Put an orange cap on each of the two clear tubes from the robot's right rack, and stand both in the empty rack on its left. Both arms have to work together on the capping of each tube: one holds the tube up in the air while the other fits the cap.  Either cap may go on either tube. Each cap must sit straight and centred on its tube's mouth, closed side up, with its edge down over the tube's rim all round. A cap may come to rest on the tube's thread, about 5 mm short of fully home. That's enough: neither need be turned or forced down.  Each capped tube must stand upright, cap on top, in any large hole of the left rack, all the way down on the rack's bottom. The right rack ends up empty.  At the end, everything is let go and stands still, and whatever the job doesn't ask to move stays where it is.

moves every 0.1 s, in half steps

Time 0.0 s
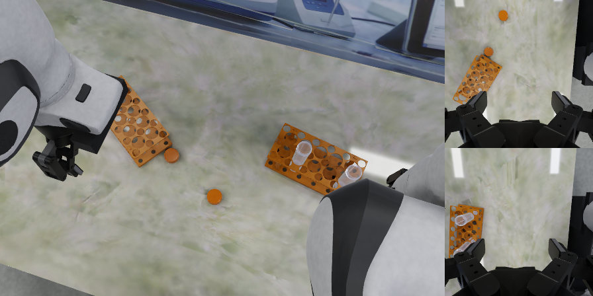C568 R552649272501600498468499405085e512561161 L446645307500600500467500406085e406562195

R501504504505488503479 L501502502500494500473
R502506506508476506479 L503506501500486500473
R506516513516464510482 L506514504500470500476
R506524517518454511491 L509522510500456500485
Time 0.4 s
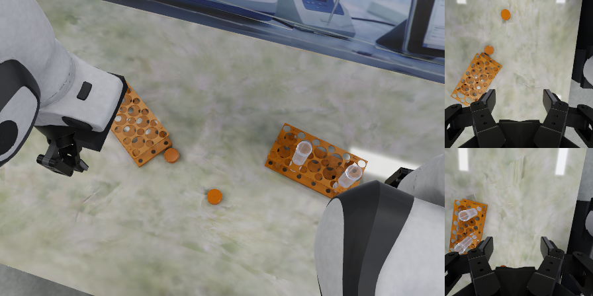C568 R553649274499600502479502402064e514561161 L446645307500600500474500403060e407562195

R504534520523450511500 L515534514500448500495
R503540522523448511500 L520546517500444500500
R501542523525446511500 L523556518498442501500
R500542525525446511500 L525560517498440501500
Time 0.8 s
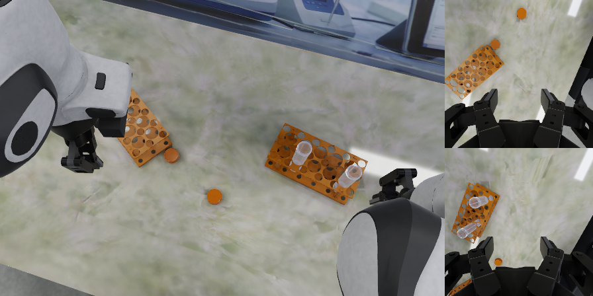C568 R555652277493599513504513401063e519561159 L448649309500600501500501400058e411560198

R501542527526446508500 L525560519497440499500
R501542529526446508500 L523560520499440498500
R504544530527448506500 L523558520499438498500
R504544530527448504500 L523558520500438500500
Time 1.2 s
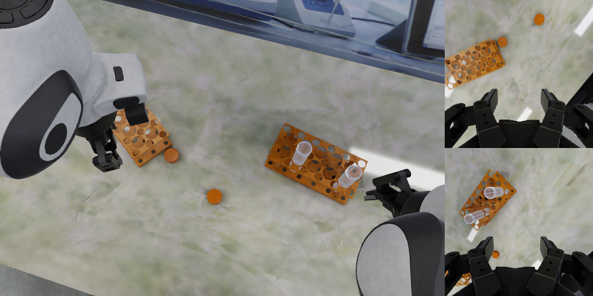C568 R557657281486596523529527408063e526561159 L451656312500600501529501404058e415558203

R506544530528448501500 L523558520498440501500
R506544530530448501500 L523558520497440499500
R506544530531450498500 L523558520497440499500
R506544530531450498500 L523558520499440498500
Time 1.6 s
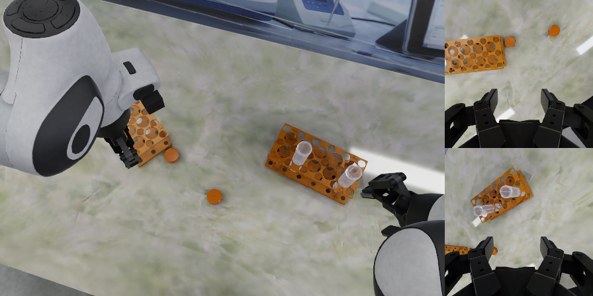C568 R558661284480592532549538422063e532561160 L454662315500600501552501415058e419556208

R506544530530452496500 L525558519499438498500
R506544530532452494500 L525558519499438498500
R506544530534454493500 L525558519497438499500
R508544529533454491500 L525560519497440499500
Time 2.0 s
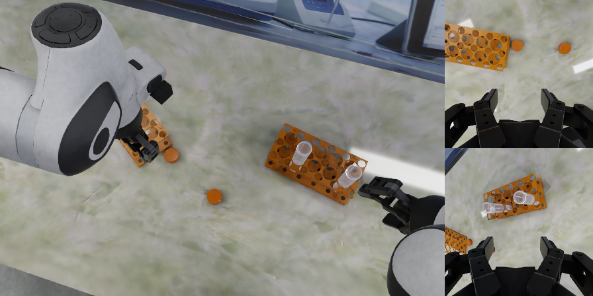C568 R560666289472586543568549446063e543563162 L457670317499600501577501437058e423555216

R508542529535454491500 L526558521497440499500
R508542529534456489500 L528558522499440498500
R508538529536456488500 L529556524499440498500
R506534532538458487500 L529554524499440498500
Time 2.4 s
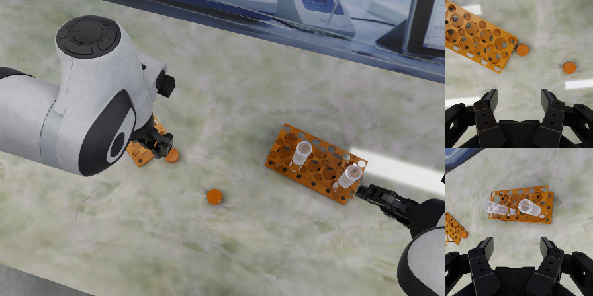C568 R562673292467580550581551471063e555566164 L460677320499600501592501462058e426554223

R507528534540458487500 L529554524497440497500
R505524534542460488500 L529556524497440499500
R505522534544460487500 L528556527497440499500
R505522534544460486500 L528558527497440499500
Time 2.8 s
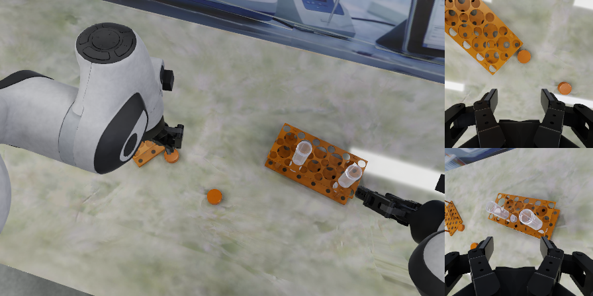C568 R565678296463573558588547498063e568573165 L463684322500600501600500491058e428554232

R506522536546460485500 L528558527498440501500
R506522536547462484500 L528558527498442501500
R506520536549464484500 L527556525499442498500
R504518537549466484500 L527554525499442498500
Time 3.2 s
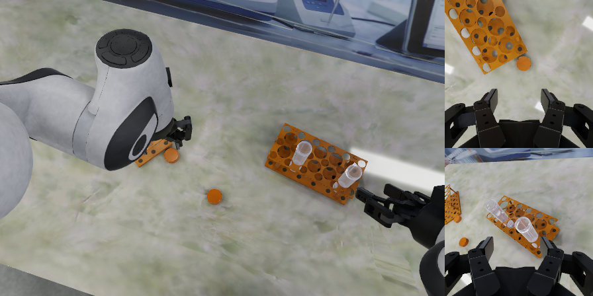C568 R567682299458564564590536523063e580585163 L466691325499600501598501520058e428555242

R500518538551466483500 L524554522499442498500
R497518537551468483500 L521552520497442499500
R490528541553470482500 L517558520497442499500
R485536545553472481500 L513564519499440498500
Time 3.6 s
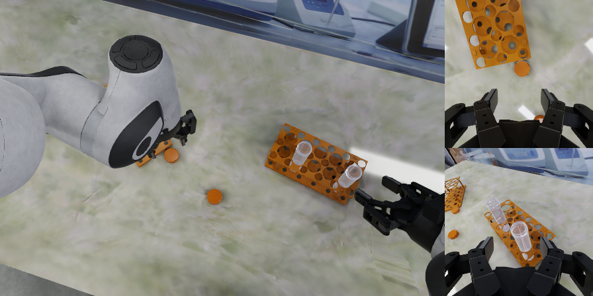C568 R567687302453555570588519544063e589600160 L468697327499600500588501547058e427556251

R478542549549476484500 L506568519499448498500
R476542548544480486500 L503566516499456498500
R480530542533486491500 L506554511497470499500
R483526537523492494500 L507546508497482499500
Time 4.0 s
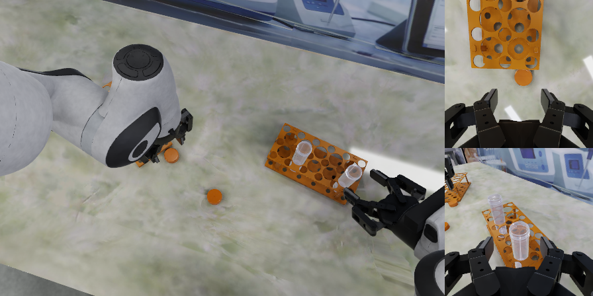C568 R565693306450546573584505554063e595615160 L467704329499600500577501563058e426559259

R488524533514496498500 L511540507499490498500
R490524528509498497500 L509534508
R491524524506498498500 L508532506
R492520521 L508528506
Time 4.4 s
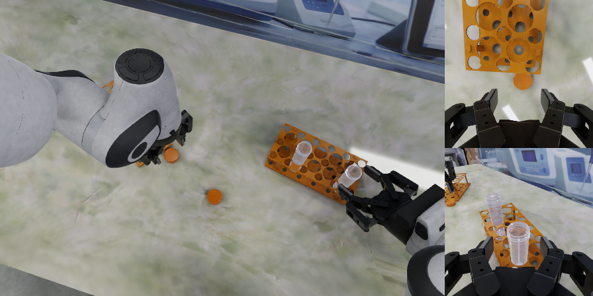C568 R563696310449543575583502556063e598621163 L467708329499600500575501566058e426561264

R492520520 L508528506
R494520519 L508528506
R493520517 L508530504
R493518517 L508528504
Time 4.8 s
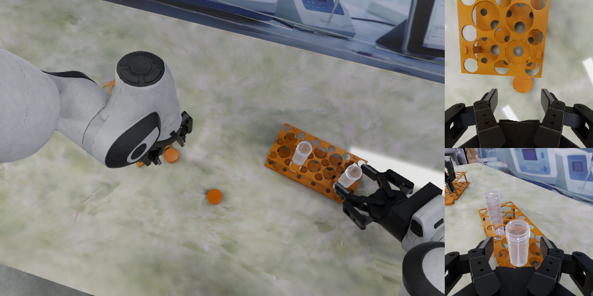C568 R562698311449543574583502556063e599623165 L467711330499600500575501566058e426562266

R494514515 L508522504
R496510512 L508516504
R497506509 L508512504
R499506509 L507510502
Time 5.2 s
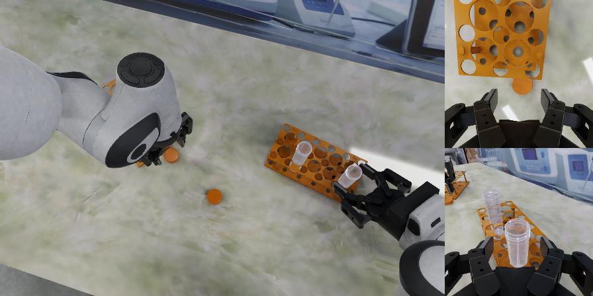C568 R562699312449543575583502556063e599624166 L467712330500600500575501566058e426563267

R498504507 L509510501
R498504507 L509512501
R498504507 L507512502
R497504505 L507512502
R497504505 L507510502
R497502505 L507510502
R497502505 L507510502
R497502505 L506512500
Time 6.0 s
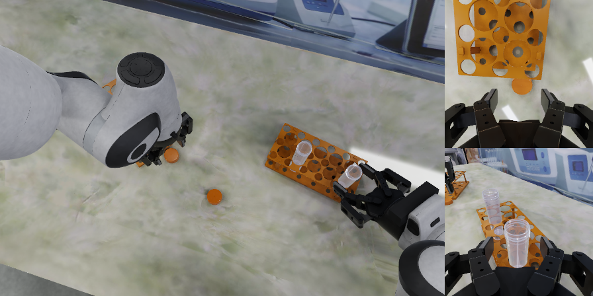C568 R562699312449542575583501556063e599624166 L467712330500600500575500566058e426563267

R497502505 L506512500
R497502505 L506510500
R499502504 L506508500
R499502504 L507508502
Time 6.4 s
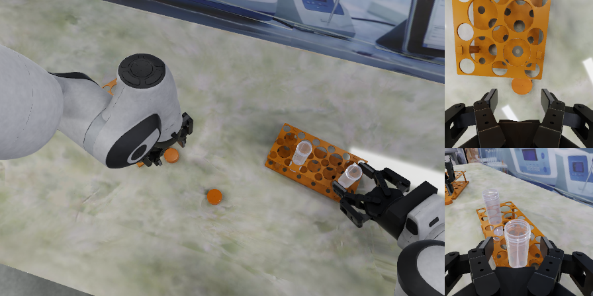C568 R561699312449542575583501556063e600625166 L467712330500600500575500566058e426563268

L505508503
L504508501
L504508501
L504508501
L504506501
L504506501
L504506501
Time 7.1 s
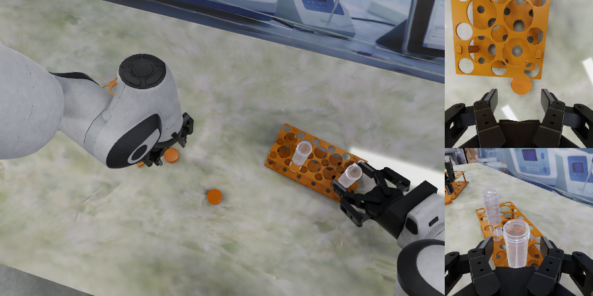C568 R562699313449542575583500556063e600625167 L467712330500600500575500566058e427563268

L504506501
L503506501
L503504501
L503504501
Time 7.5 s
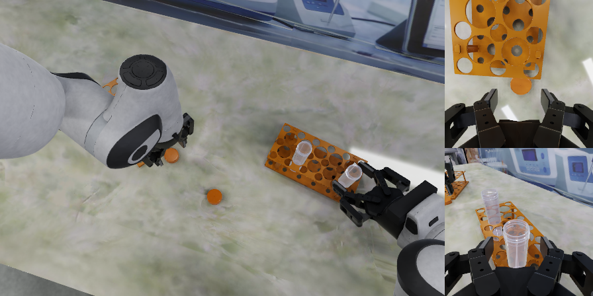C568 R561699313449542575583500556063e600625167 L467713330500600500575500567058e427563268

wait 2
R501500497 L501510502
R503500497 L499520504
R503500497500500500460 L499530504
R503500497500500500460 L500538506
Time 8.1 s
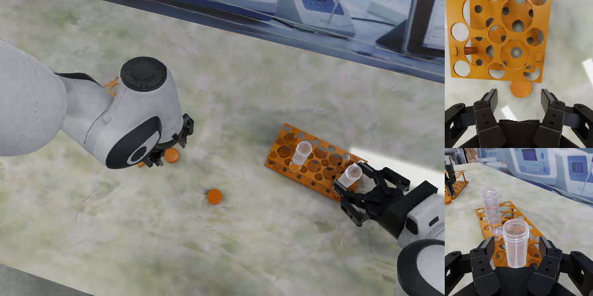C568 R562700313449542575583500556056e600625167 L467715331499600500575500566058e427564270

R501498496500500500460 L500538506
R501498496500500500460 L501536508
R501498496500500500460 L503526508
R501498496500500500469 L502518506
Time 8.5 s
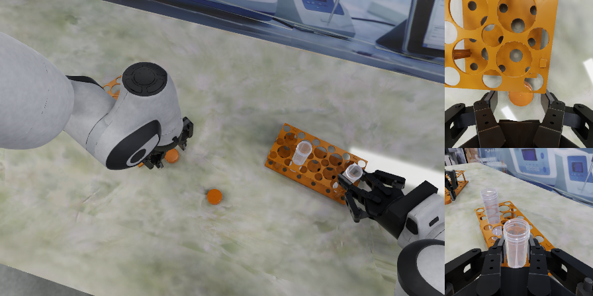C568 R562700313449542575583500556027e600625167 L466720331500600500575500567058e428567275

R501498496500500500473 L504508505
R501498496500500500473 L503502503
R500484487500500500473 L503500503500500500460
R497472478 L501500502500500500460
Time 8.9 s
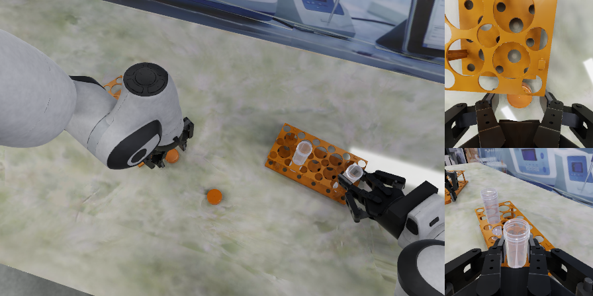C568 R562699312449542575583500556027e599625166 L467720332500600500575500567050e428568276

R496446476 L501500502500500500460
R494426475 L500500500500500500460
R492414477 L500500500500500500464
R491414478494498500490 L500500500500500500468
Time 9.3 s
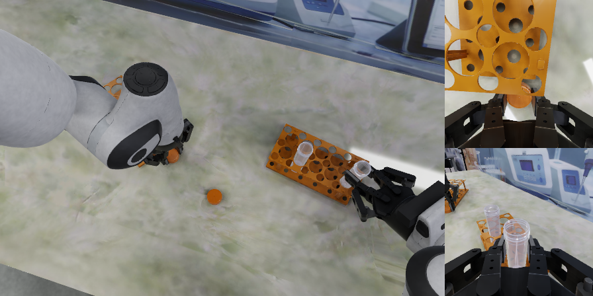C568 R563689312450538578584497555027e597623161 L467720332500600500575500567032e428568275

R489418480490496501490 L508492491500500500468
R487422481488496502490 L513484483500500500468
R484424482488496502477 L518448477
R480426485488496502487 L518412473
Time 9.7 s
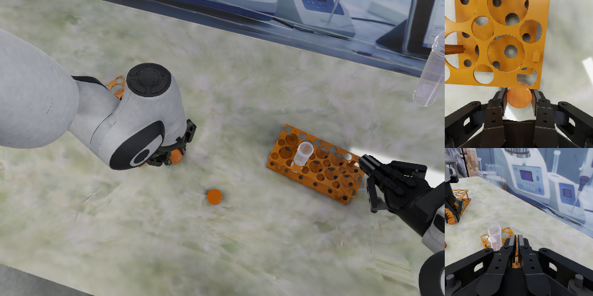C568 R563675312450538578583496555003e594618157 L470719331501600500575499567032e428567274

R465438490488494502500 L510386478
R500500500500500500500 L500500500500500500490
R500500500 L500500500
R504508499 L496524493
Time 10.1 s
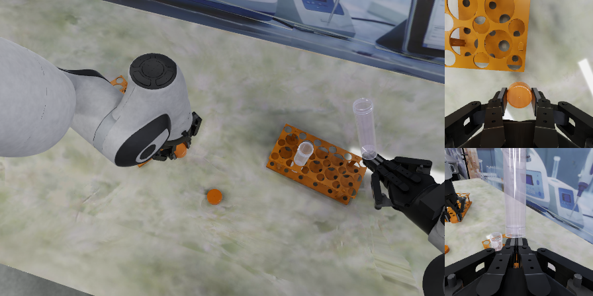C568 R563671311450538578583496555001e593615156 L472713332501600501574498567032e428564269

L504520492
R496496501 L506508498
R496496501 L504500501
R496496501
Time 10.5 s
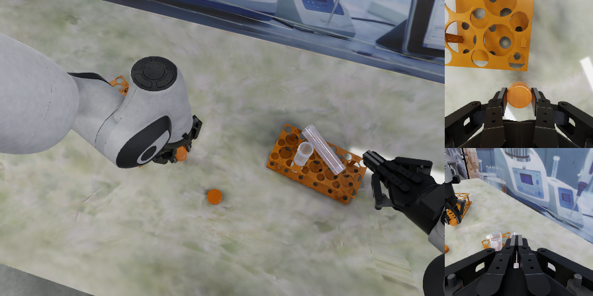C568 R563671311450538578583496555001e593615156 L472715331501600500574499567032e428565271

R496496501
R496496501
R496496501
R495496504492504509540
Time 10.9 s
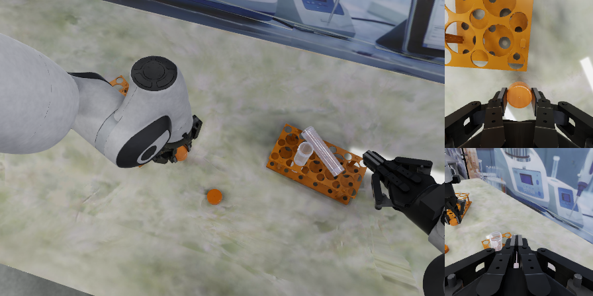C568 R563671311450538578583496555003e593615156 L472715331501600500574499567032e428565271

R495496504487508517540
R493498504475514527540
R493504504467520534536
R491508505459522535527
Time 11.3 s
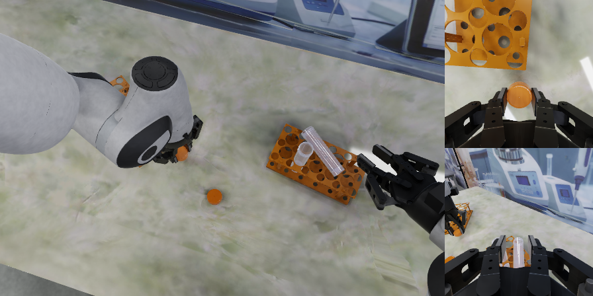C568 R563669312450537578586512549036e593614156 L473714331501600500574499567032e429565271

R489516506454524534518
R489520506451524531509
R489522504449526530500
R491524503448526528500
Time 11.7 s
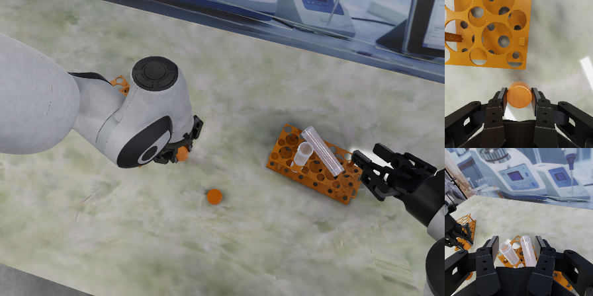C568 R561669314451542576586537535049e592607161 L473714331501600500574499567032e429565271

R492524503448528528500
R494526502449530525500
R496526501449530525500
R496526501449532525500
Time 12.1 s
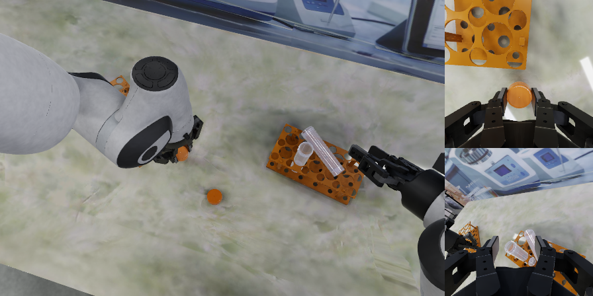C568 R560670315453549573581556515049e590597166 L473714331501600500574499567032e429565271

R496524501449532525500
R497524503451534525500
R499522504451534525500
R500522506453536524500
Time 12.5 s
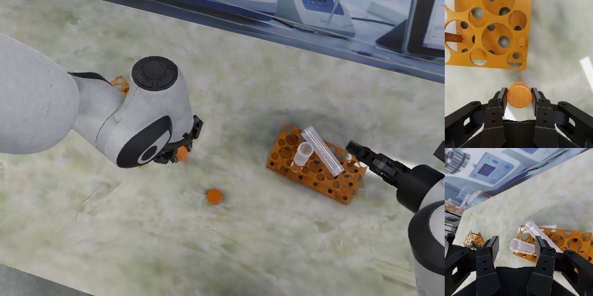C568 R559672315455556570572569491049e586588172 L473714331501600500574499567032e428565271

R500522506452536522500
R500520506452538522500
R500520506452538522500
R500520506454538521500
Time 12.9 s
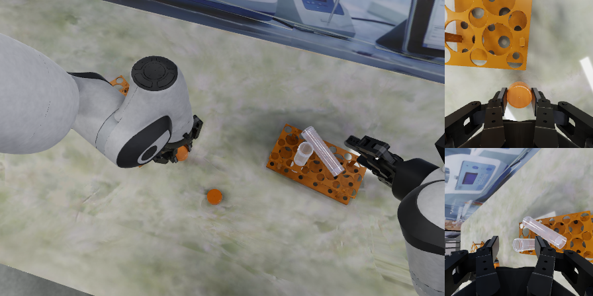C568 R558673316458562566557574466049e581579178 L473714331502600500574499567032e428565271

R500520506454538521500
R500520506454540521500
R499518504454540521500
R499518504454540521500
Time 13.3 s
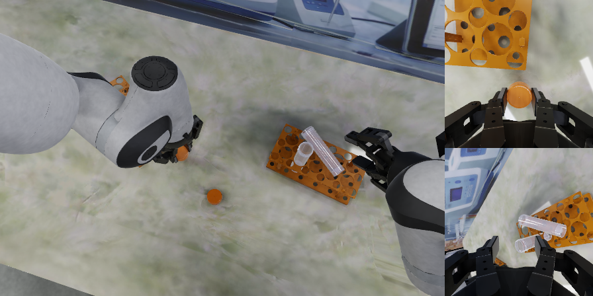C568 R558674317462568562538573443049e575572185 L473714331502600500574499567032e428565271

R497518505456540519500
R497518505456542519500
R497518505456544519500
R497518505458544518500
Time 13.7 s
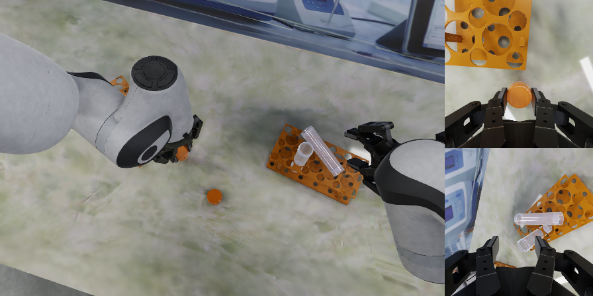C568 R557675318464573558519566428049e568566190 L473714331502600500574499567032e428565271

R497516505458544518500
R497516505459546516500
R497516505459546516500
R499516504459548516500
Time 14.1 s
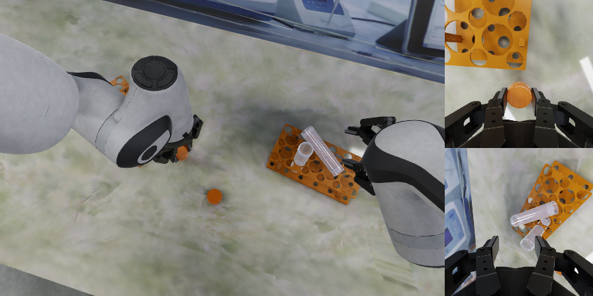C568 R556676319468579552493552415049e557560198 L473714331502600500574499567032e428565271

R499516504461548515500
R501518504460550513500
R501518502462550513500
R502526499462550513500
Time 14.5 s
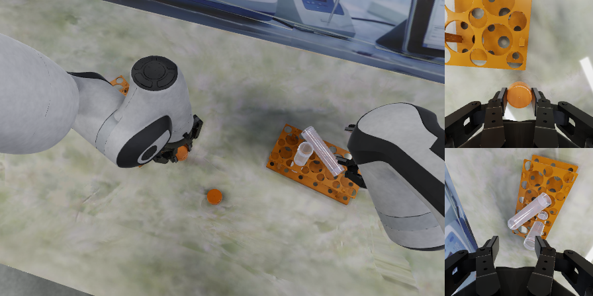C568 R555677320471584546468537413049e546557204 L473714331502600500574499567032e428565271

R506532498462552513500
R508542497463552510500
R508548499463552508500
R509552501464552506500
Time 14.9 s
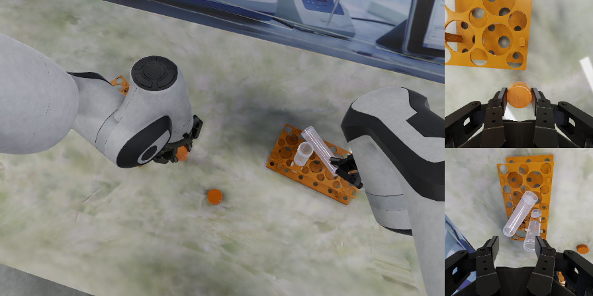C568 R554681320473587541445520419049e533556213 L473714331502600500574499567032e428565271

R509554503465552501500
R509544503472540499500
R511544501475536500500
R511540501478534503500
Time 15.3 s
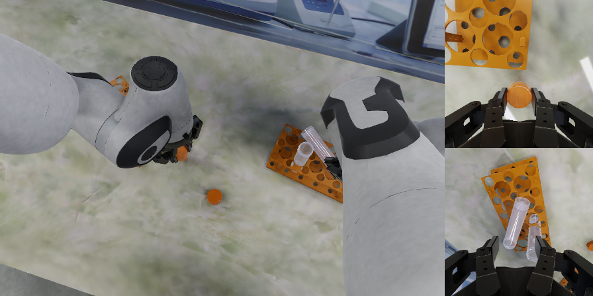C568 R554686320479591535430511429049e518558222 L473714331501600500574499567032e428565271

R511536501480534504500
R511532501484528503500
R507530502485528505500
R505530503485530507500
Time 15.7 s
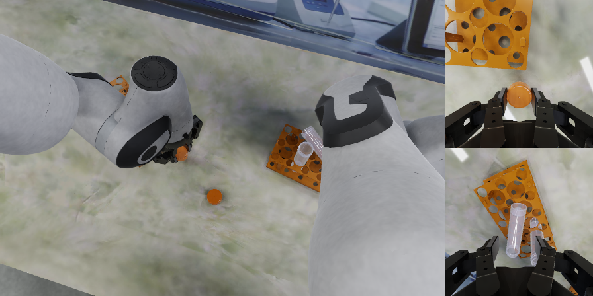C568 R555689320481593532422506437049e513560226 L473714331502600500574499567032e428565271

R505530503485530507500
R505528503489522504500
R505526503491516503500
R503522503492510503500
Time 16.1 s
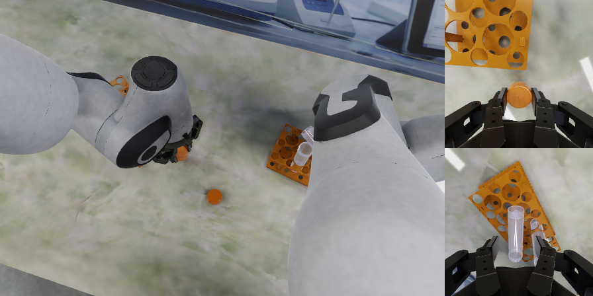C568 R555691320481593531416501445049e511561228 L473714331502600500574499567032e428565271

R503518503494508502500
R503514503494506502500
R503514503496506501500
R503514501496506501500
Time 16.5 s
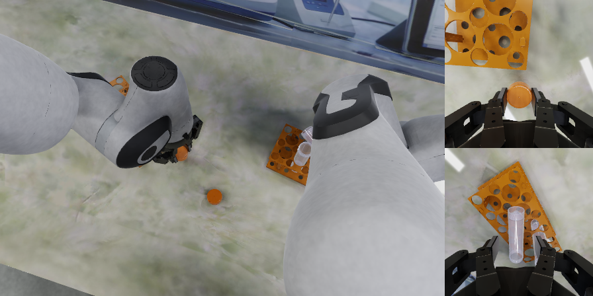C568 R555692320481593531416501446049e510562229 L473714331502600500574499567032e428565271

R503514501496504499500
R503514501494504500500
R503514501494504500500
R503514501496504499500
R503514501494504500500
R503514501494504500500
R503514501496504499500
R503514501494504500500
R504514501494504500500
R504512501496504499500
R504512501494504500500
R504512501494504500500
R504514501494504500500
R504514499494504500500
R504514499494504500500
R504514499494504500500
R504514499494504500500
R504514499494504500500
